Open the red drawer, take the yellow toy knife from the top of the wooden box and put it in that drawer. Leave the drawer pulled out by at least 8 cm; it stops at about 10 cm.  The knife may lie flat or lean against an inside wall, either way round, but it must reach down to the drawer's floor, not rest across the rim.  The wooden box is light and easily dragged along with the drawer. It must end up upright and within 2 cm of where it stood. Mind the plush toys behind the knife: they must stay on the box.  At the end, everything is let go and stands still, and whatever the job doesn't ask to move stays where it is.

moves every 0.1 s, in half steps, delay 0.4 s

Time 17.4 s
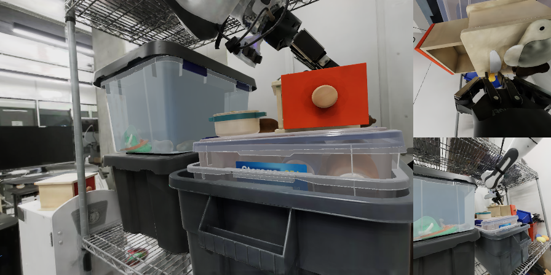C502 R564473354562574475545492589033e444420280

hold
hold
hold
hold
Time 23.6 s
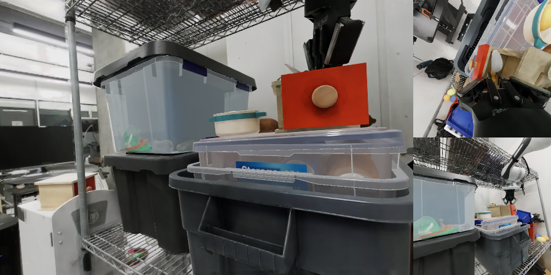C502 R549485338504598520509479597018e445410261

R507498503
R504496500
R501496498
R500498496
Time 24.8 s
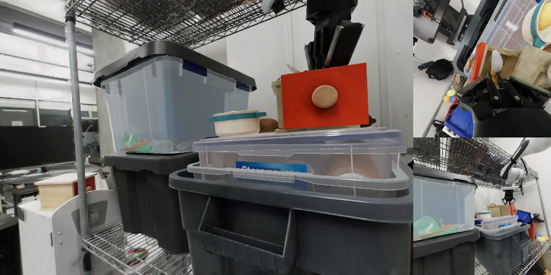C502 R550485339502598519510481598018e447412262

R496500499500500500515
R497500497500500500515
R497500497500500500507
hold
hold
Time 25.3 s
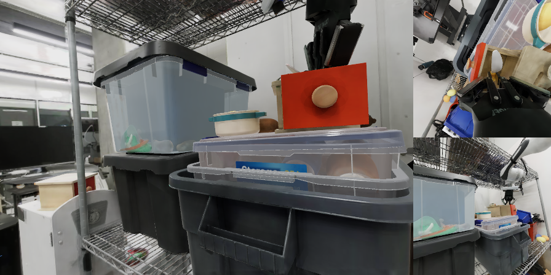C502 R550485339502598519510481598029e447412262

hold
hold
hold
hold
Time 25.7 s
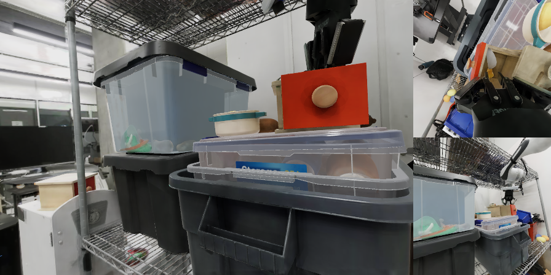C502 R550486339502598519510481598033e447412262

hold
R496484499507500499500
R493470497512500496500
R491458496523500492500
R489450496533498487500
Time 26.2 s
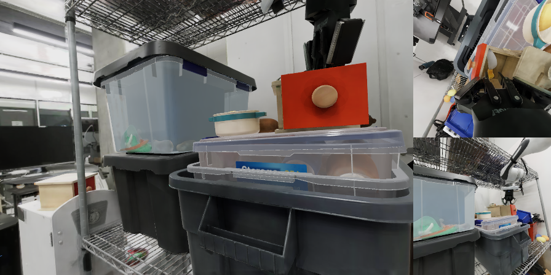C502 R549485339501598518510482598033e446412262

R486450486543498483500
R482450475549498481500
R473452455551498480500
R464454438551500480500
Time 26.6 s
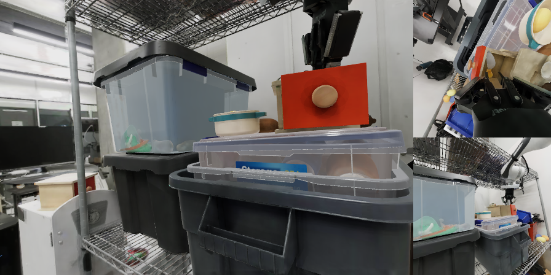C502 R548481339504597525510474596033e443409259

R460454422542500480500
R458454410533500481500
R468466433521502485500
R481480460513502490500
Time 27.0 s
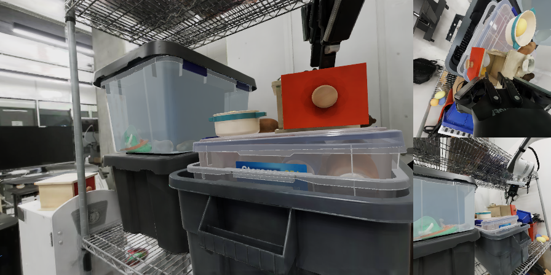C502 R546473335511586549507450586033e432402251

R494492487506500491500
R506500502503500493500
R513500505502500494500
R517500507502500494500
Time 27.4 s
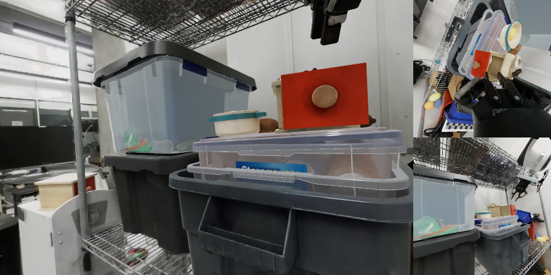C502 R540467324515578560504439579033e421398244

R515498506
R514498503
R510500502
R508502501
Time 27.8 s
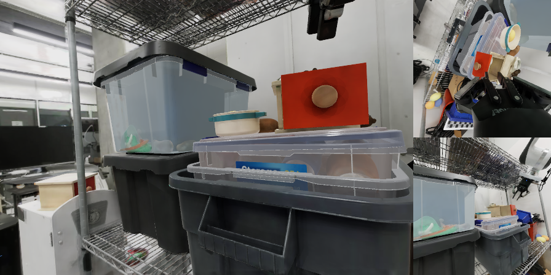C502 R539467324516578561503438578033e418398242

R508502501
R506500502
R505498504
R503496503
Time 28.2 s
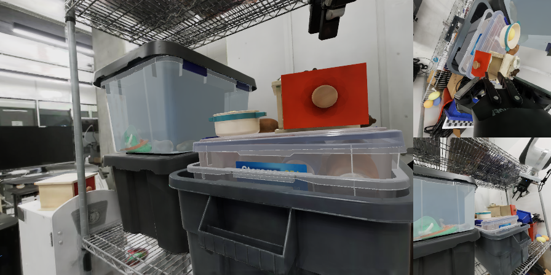C502 R540467324517577561502438578033e419398243

R503494503
R502496501
hold
hold
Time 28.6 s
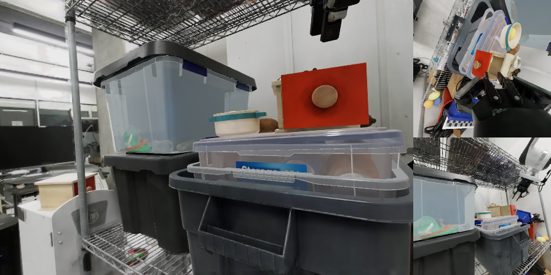C502 R541467324517577561502438578033e419398243

hold
hold
hold
hold
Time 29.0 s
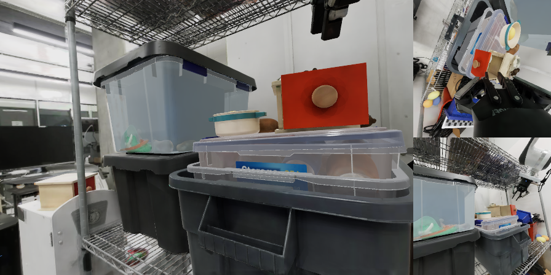C502 R541467324517577561502438578033e419398243

hold
hold
hold
hold
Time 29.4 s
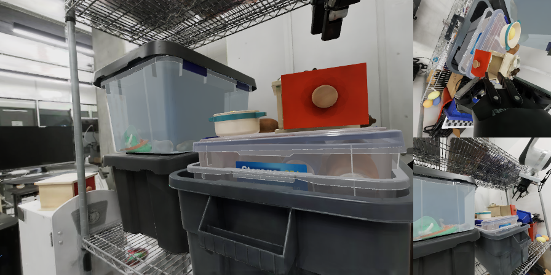C502 R541467324517577561502438578033e419398243

hold
hold
hold
hold
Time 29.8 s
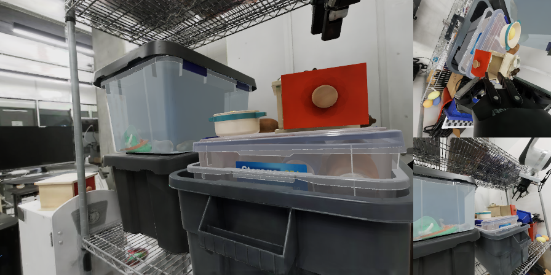C502 R541467324517577561502438578033e419398243

done
